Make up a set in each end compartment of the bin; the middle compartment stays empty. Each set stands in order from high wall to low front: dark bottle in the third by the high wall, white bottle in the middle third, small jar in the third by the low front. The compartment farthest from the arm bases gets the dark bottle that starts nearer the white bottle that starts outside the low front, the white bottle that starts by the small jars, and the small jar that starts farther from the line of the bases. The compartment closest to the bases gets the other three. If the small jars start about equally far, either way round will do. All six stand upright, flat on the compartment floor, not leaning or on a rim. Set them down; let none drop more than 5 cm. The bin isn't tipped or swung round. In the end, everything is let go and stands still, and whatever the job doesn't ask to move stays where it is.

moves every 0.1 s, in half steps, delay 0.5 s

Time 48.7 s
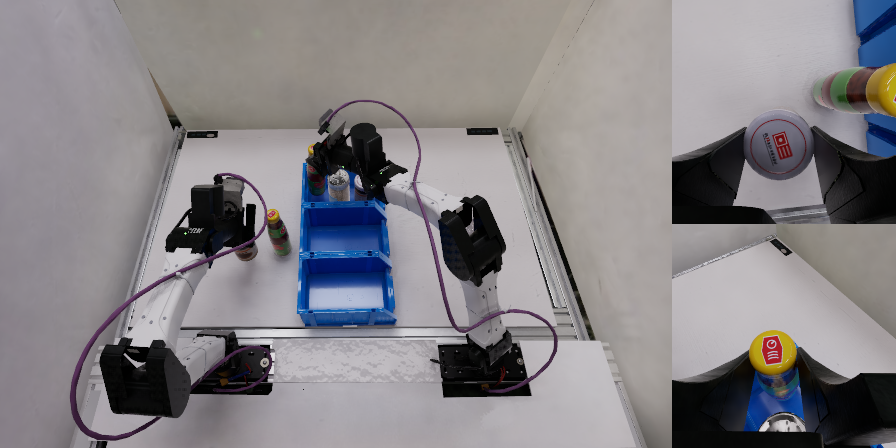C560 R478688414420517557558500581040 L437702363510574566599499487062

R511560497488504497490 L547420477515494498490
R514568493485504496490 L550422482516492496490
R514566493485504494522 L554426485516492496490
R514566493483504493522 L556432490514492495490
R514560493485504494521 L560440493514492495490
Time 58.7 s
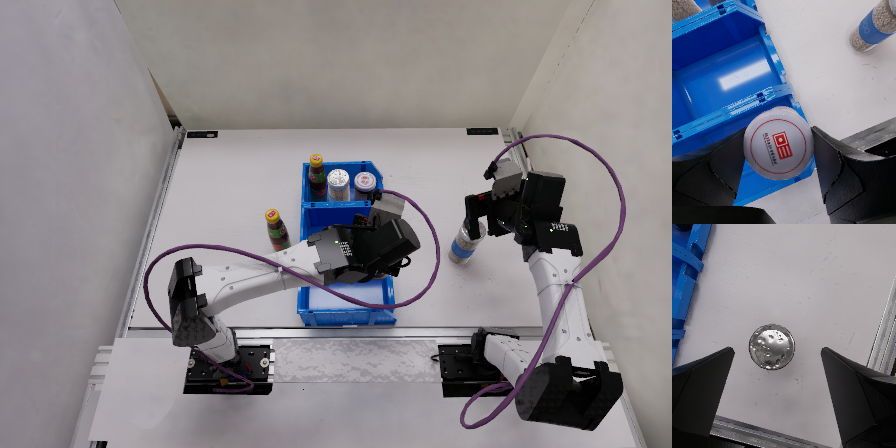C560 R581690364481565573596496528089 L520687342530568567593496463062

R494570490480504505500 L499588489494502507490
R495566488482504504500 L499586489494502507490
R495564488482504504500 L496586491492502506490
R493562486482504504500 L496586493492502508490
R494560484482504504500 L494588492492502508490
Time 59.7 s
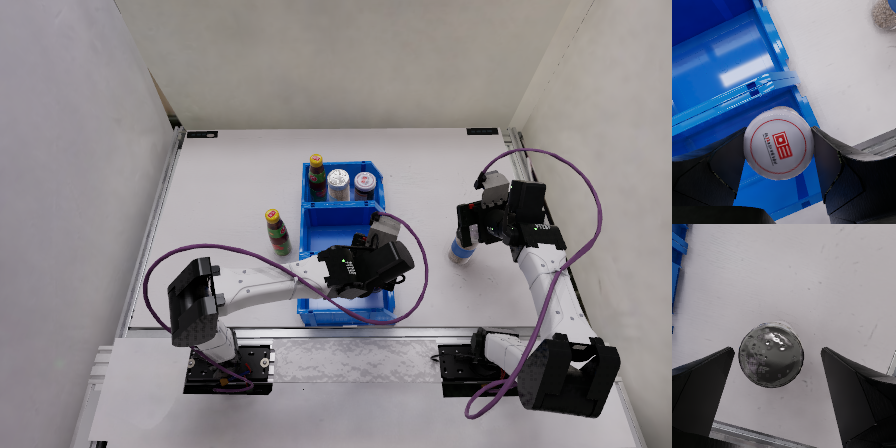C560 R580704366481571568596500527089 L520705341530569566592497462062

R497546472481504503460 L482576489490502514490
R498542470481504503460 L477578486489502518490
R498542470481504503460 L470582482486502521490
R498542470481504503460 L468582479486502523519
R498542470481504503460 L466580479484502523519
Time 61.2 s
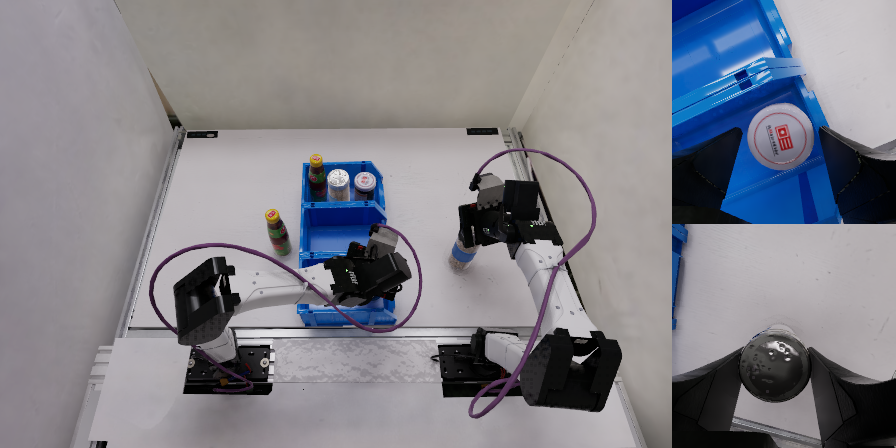C560 R577702363480576562596502528060 L517715338526572564592502460080

R447456449495496497490 L397520506481516526500
R450454454497496497490 L397532506478518527500
R446450454501494498490 L396536503478520527495
R447454457501496498490 L398540502476522527495
R451458458499496496490 L403546499476522527500
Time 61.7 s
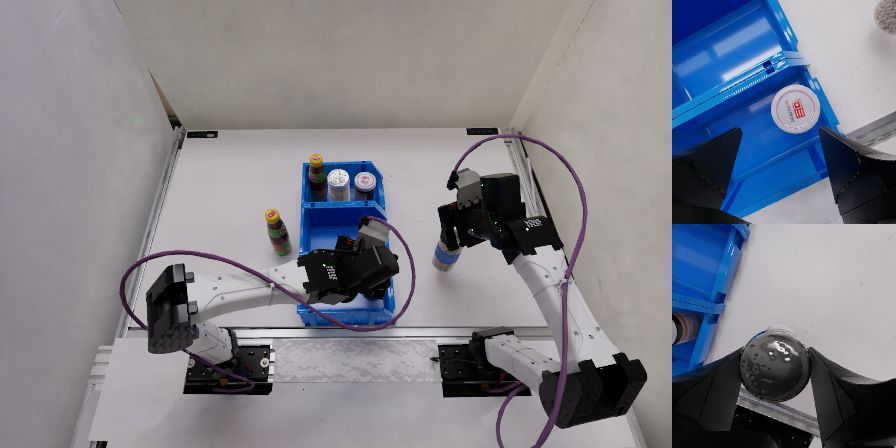C560 R561691355472575560591501541060 L511699338533570564590498456080

R446458461501494496490 L405544498474522526500
R445462467501494496490 L412544497475524524500
R442466468501494496490 L414544496473524522500
R437470471501494498490 L418540497474524520500
R436470475502494499490 L422534496473524516500
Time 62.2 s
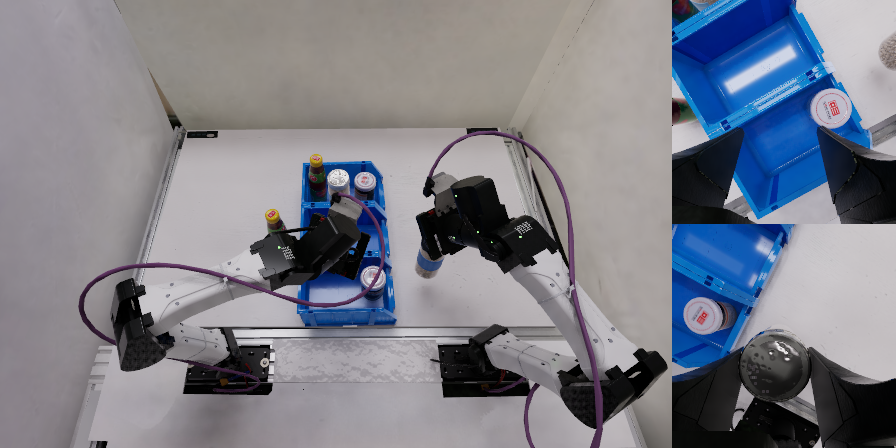C560 R546683346465575557585500552060 L496689345536568564588498452076

R433472478502492499490 L428530497474526514500
R431476479502490499490 L431522502475526510495
R426478482504490499490 L434512505478526506495
R426480484504490499490 L438510506479524503500
R421482485504490501490 L444512508479522501500
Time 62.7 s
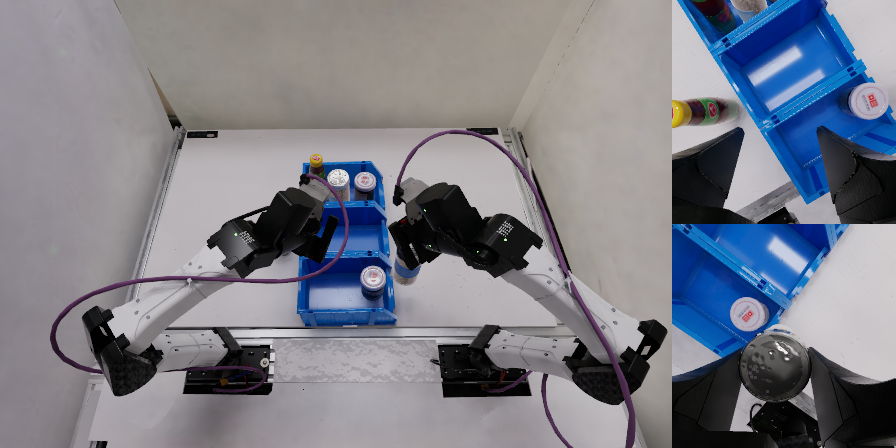C560 R530678340458574553578500562060 L480683352537568563586501449076

R416480490505490503490 L449516511479520501500
R417478492507490506490 L457520513480520499500
R423478494507490506490 L471536515478516498500
R433478496507492506490 L484552512478514498500
R444478500507494506490 L495562509476512496500
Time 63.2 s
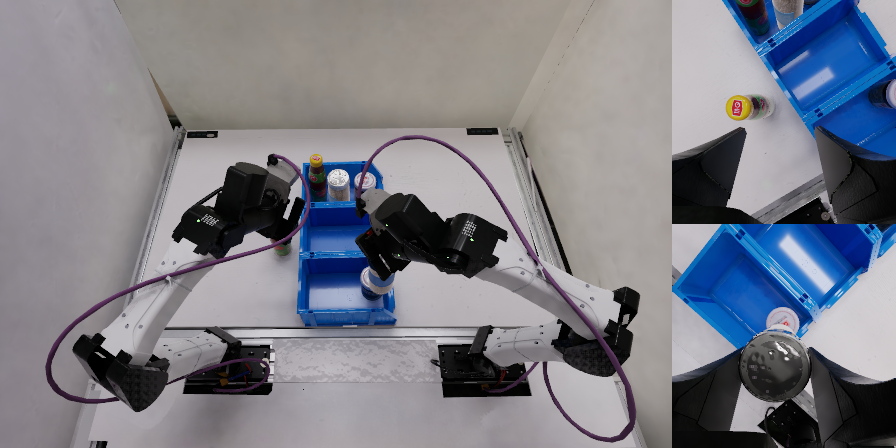C560 R514677334454576546569499572060 L464676360537567564585504447072

R454478500505496503490 L500560508478510496500
R467478501505498503490 L504558509479510494500
R472478503505498503490 L509564505477508494500
R479482501505500503490 L512572501475508493500
R481482501505500503490 L515576498474508495500
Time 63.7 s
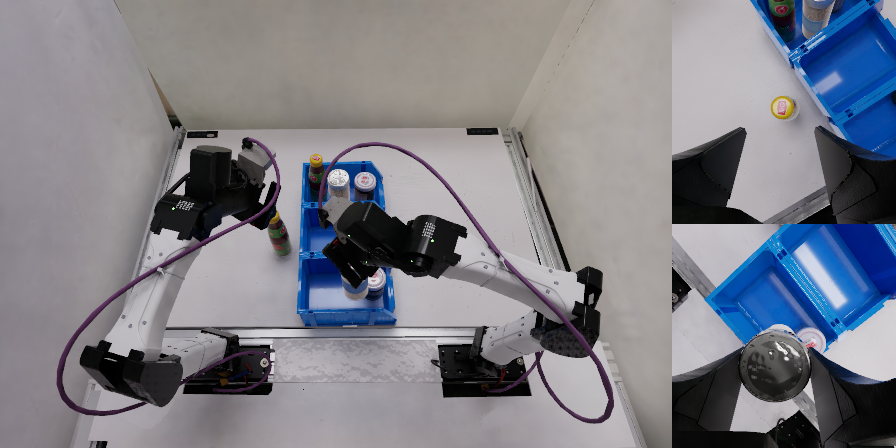C560 R500678331449576541562499578060 L455673366537566566584507446072

R479482501505500503490 L516584496472506495500
R479480503505500503490 L514590493470506496500
R478478504505500503490 L514590493470506496500
R484478504505500503490 L512584493470504496500
R490480506505502503490 L511578490471504494500
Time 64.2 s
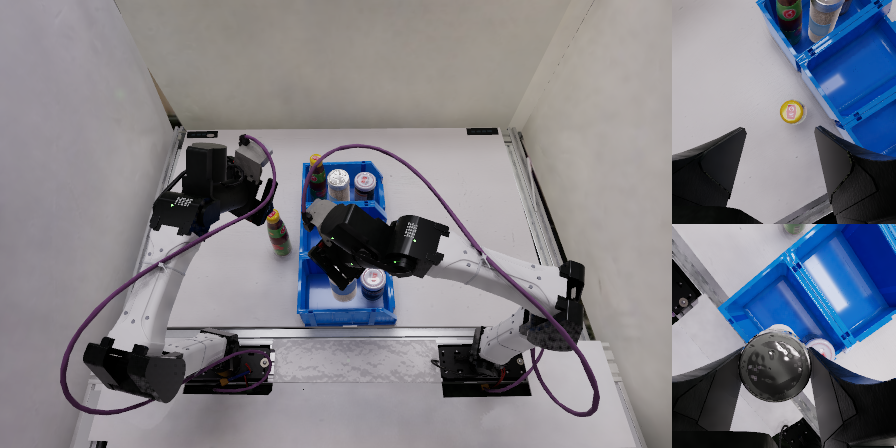C560 R494678330448576539560499580060 L453672369537564567584508446072

R497480505505502503490 L509574488472504495500
R498480506505502503490 L510574486472504495500
R498480506505502503490 L510574484470506496500
R498480506505502503490 L510570484472504497500
R498480506505502503490 L510568484472504495500
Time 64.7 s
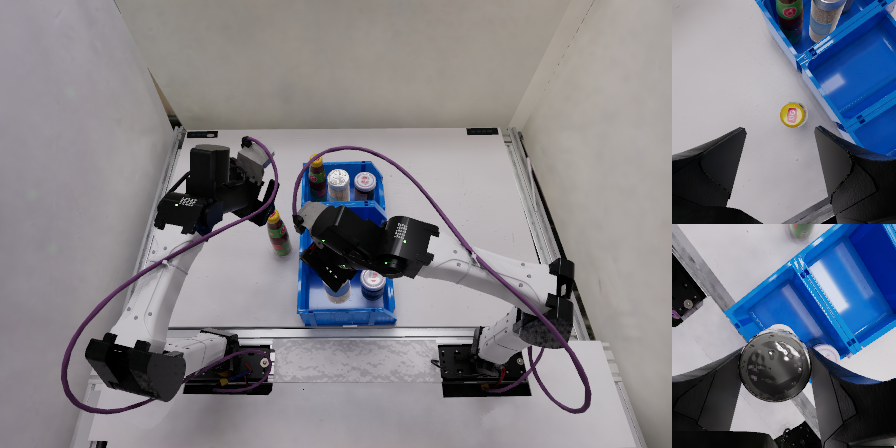C560 R491679330448576538558499581060 L454675370537565567584508446072

R498480506505502503490 L510568484472504495500
R498480506505502503490 L510568486472504495500
R499486504 L508568486472504495500
R501494502 L509570484472504497500
L510570484472504497500
L510570484472506497500
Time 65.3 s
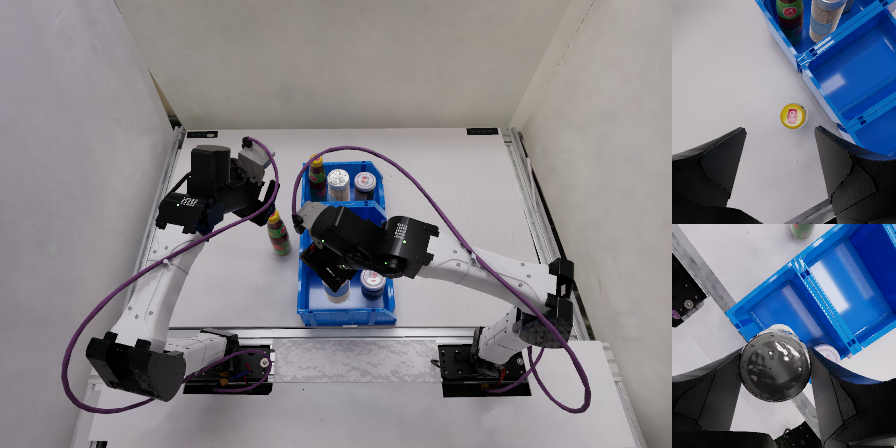C560 R491678330447576539558499581060 L454676370537565567584508446072

L509570484470504496500
L509570484472504495500
L509570484471504494500
L509570484471504494500
L510568484472506497500
L511568482472506497500
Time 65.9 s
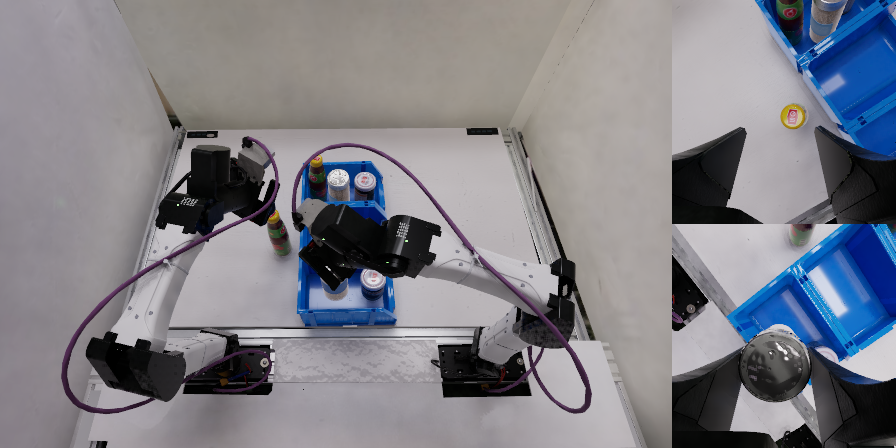C560 R491676330447574540559499581060 L454676370537565567584508446072

L511568482471506494500
L510570484471504494500
L510568484471504494500
L513570483471506494500
L510570484472506497500
L510568484472506497500
R492506500502496507490 L519584484467506491500
R480512499507492514490 L524598486464506488500
R478526496506490516490 L532622488460508487500
R481538493506488516490 L540640488456510488500
R493540496505490514490 L542642490458510487500
R500540500505492514490 L541634494462508488500
R510540503503494513490 L533622492468506489500
R514542508503496511490 L527612491471504492500
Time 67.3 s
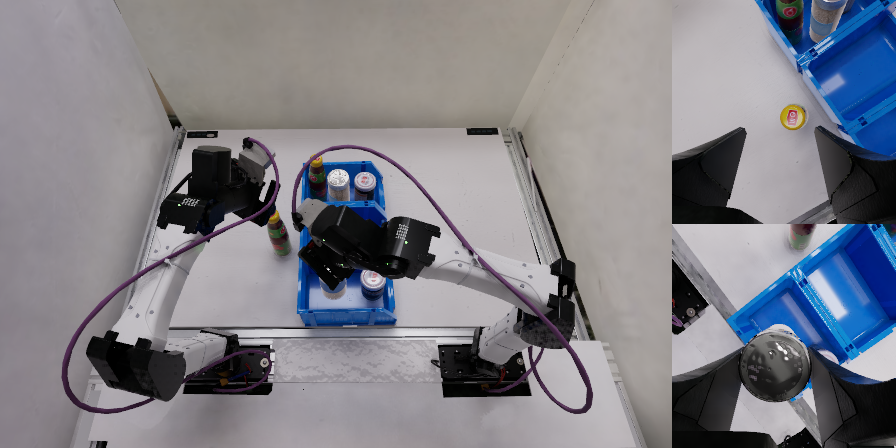C560 R489678330445572541559499581060 L454679371537566566584507446072

R517542507501496511490 L523606483471504492500
R518544509502496509490 L519602476471504494500
R520546510500496508490 L515590473470504496460
R521546508500496506490 L514580471470504496460
R517542507500498506490 L512572470470502496460
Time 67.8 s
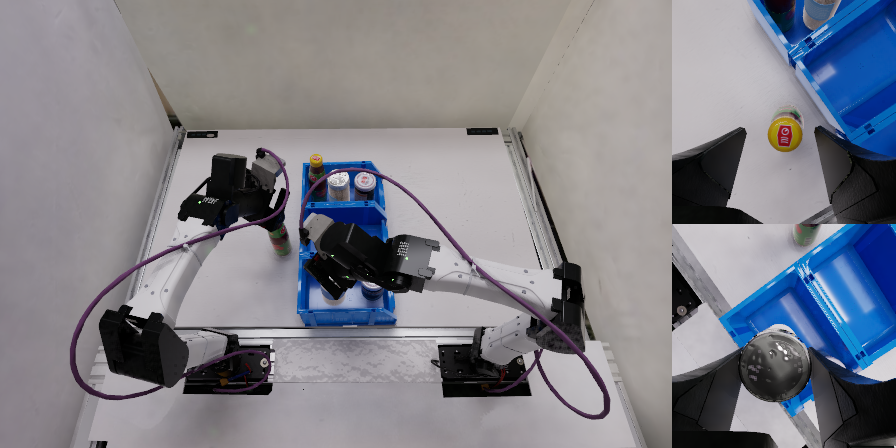C560 R491688329441570541556499583060 L457693374538570560583501445072

R515538506500498506490 L508572469470502496465
R509536506 L508572469470502496466
R507534506501498504490 L508572469470502496466
R505532505499498502490 L509554473472502495490
R505530503 L513536476475504493490
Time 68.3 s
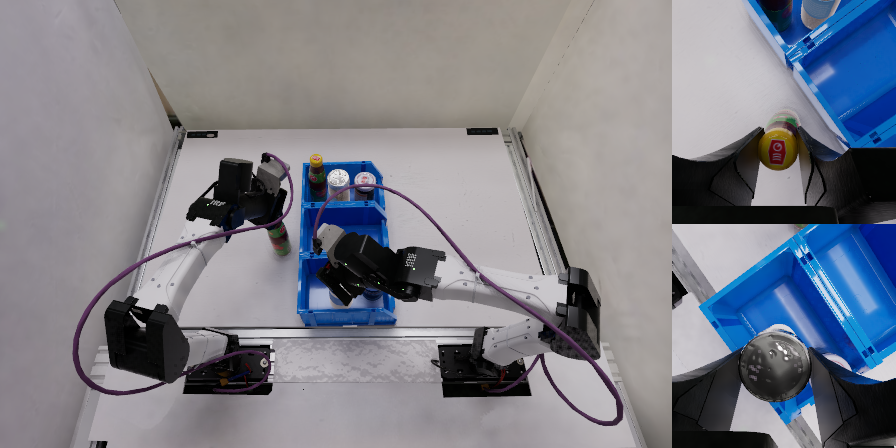C560 R496698329441570540556499583060 L459696374539570560583501444035

R508530502496498499490 L513514476477504494490
R513532499495496495490 L514492477479506492490
R513528499495496495521 L515468469479508492490
R513530499495498495521 L517446461481512493490
R515530500496498493520 L519420460488518491490
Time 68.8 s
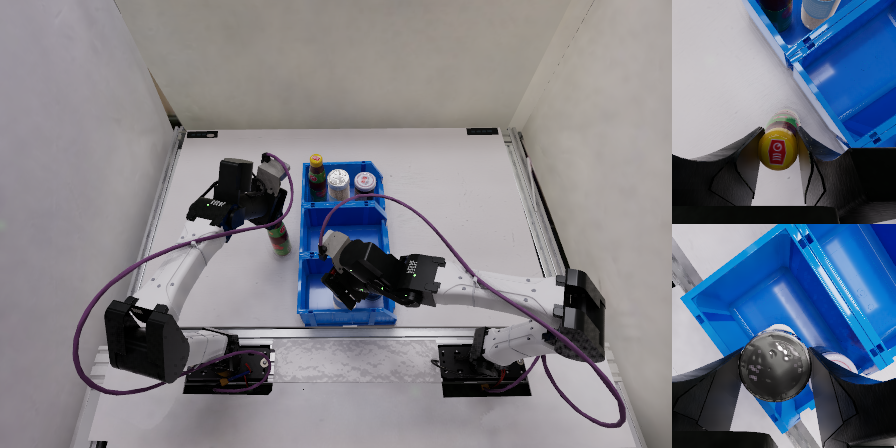C560 R497703329441570541556500583060 L459696374539570560583501444034

R517534498494498490500 L522408456495524488490
R519536497494498490500 L523434461495522488490
R536522489492498485500 L521438452494524490490
R553508481491498481500 L521432446494526490490
R553508481491498481500 L519438451496524491490
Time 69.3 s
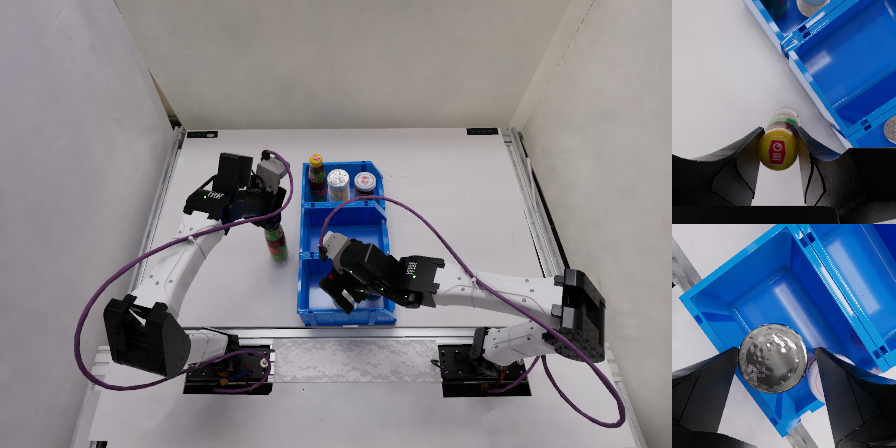C560 R497704329440569540556500583080 L458691371538575554583498444034

R557482480492500483500 L527424451501526488490
R557466480493502486500 L531426446503526488490
R580458494493512486500 L542420437503528490490
R603456509493522488500 L555414432505530489490
R618472523491528487500 L563426434505528489490
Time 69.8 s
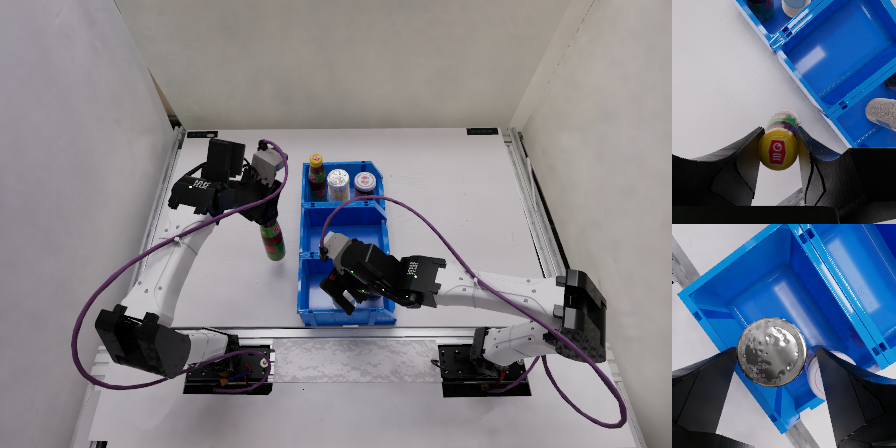C560 R500703328442571540556499583080 L459679366542576550578497438034

R622486531490534485500 L562442440503524488490
R609500527490530485500 L553458450501518490490
R601506525488530484500 L551464456500514492490
R600506527489530487500 L552464460501512490490
R597504526489528489500 L553464463503512490490
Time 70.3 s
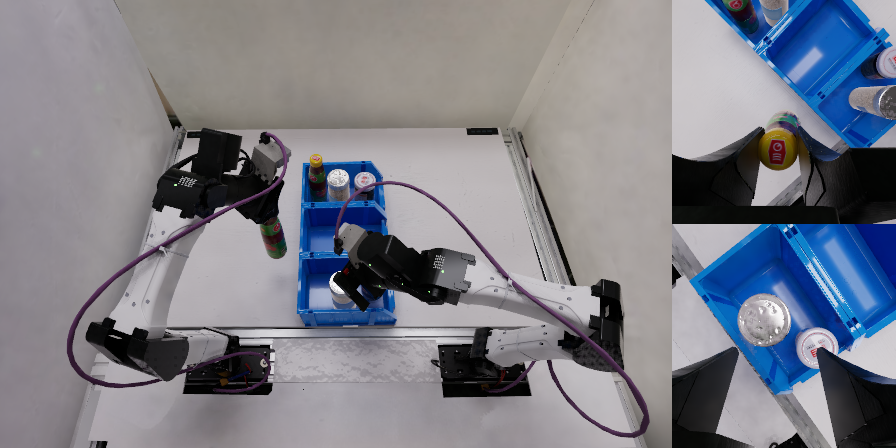C560 R509690329443569544561500580080 L465666358549573548570500429034

R597500526490528491500 L553464464503512490490
R595500523488526491500 L552466466503512490490
R586502519488522493500 L549468470503510490490
R586502519488520493500 L547470473501510490490
R584502518488518493500 L544474476501508490490
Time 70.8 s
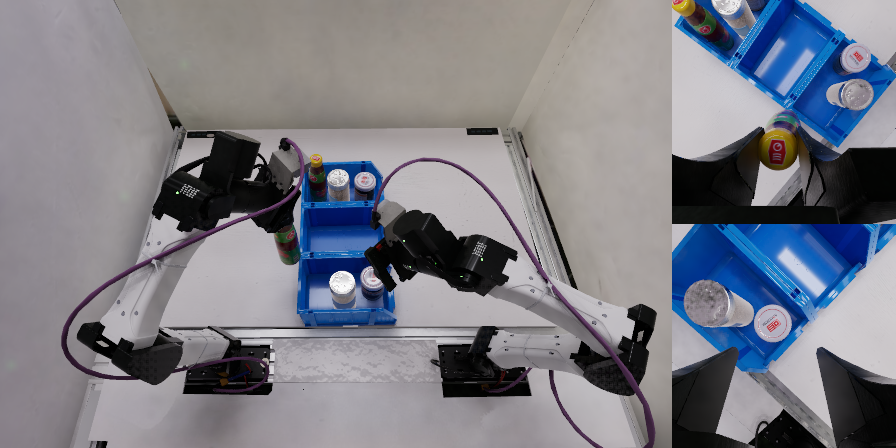C560 R526685338454570554575499566080 L474661350555572543561501421034

R582502518488518493500 L543474480501508490490
R582500520487518494500 L540476484500508492490
R580500519487518494500 L539476488500508492490
R578502519486518496500 L536476489503508490490
R570504519486516496500 L527480493500506492490
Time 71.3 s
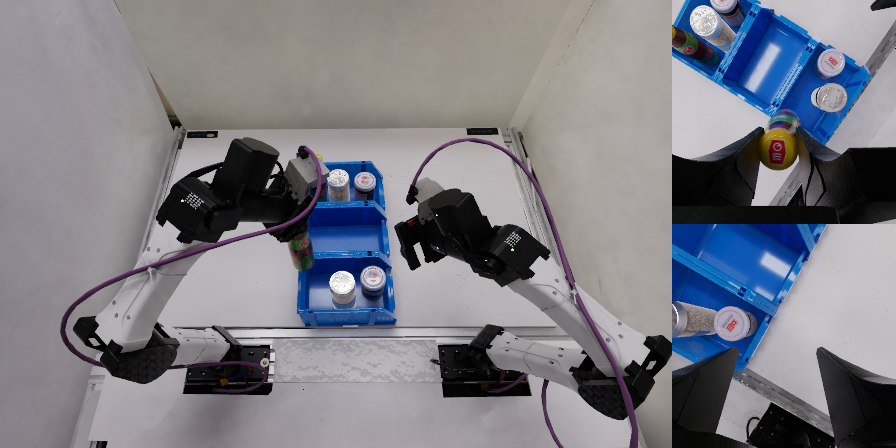C560 R542680346465569563588500548080 L482657343559570540555502416034

R558510514484514498500 L521484497500504492490
R549514511484510498500 L516484502500502492490
R540516506484508498500 L516486502500502492490
R527520501486502498500 L516486502500502492490
R521520497485502500500 L518486503498504491490
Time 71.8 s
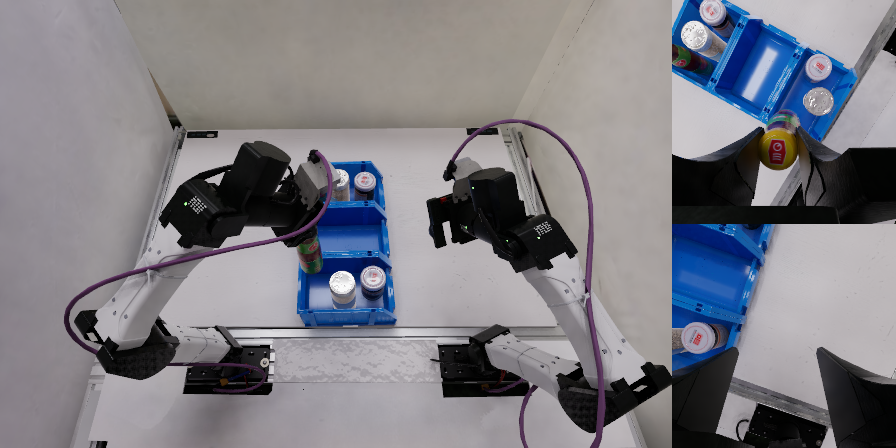C560 R558674354479568570595499530080 L486655340561569538550503414034

R518522496485502500500 L518486501498504491490
R517520498485502500500 L518486501498504491490
R515520498485502500500 L518488501498504491490
R515522498485502500500 L516488500498504491490
R518522496485502500500 L518488501498504491490
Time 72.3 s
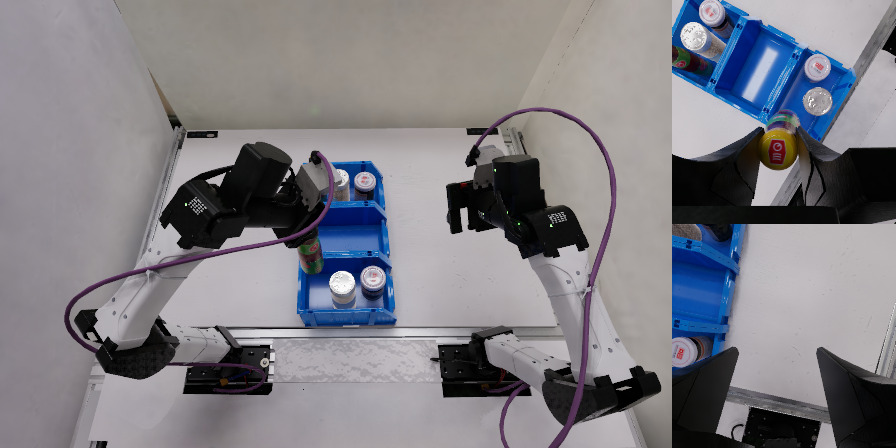C560 R566672358485568572598498521080 L486655340561569538551503414034

R516522496485502500500 L518488501498504491490
R510524494485500500500 L518488501498504491490
R505524491485498502500 L518488501498504491490
R501526490485496502500 L518486501498504491490
R501526490485496502500 L516488500498504491490
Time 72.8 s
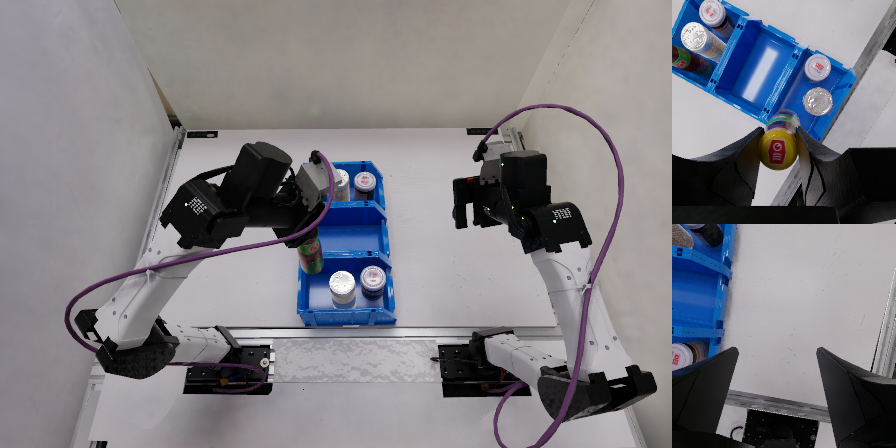C560 R570671359489568572599498517080 L486655340561569538551503414034

R499526489485496500500 L515488500500504492490
R499526489485496500500 L513490499500504492490
R501526490485496500500 L511490499500502492490
R501526490485496500500 L511490499500502492490
R501526490485496500500 L511490499500502492490
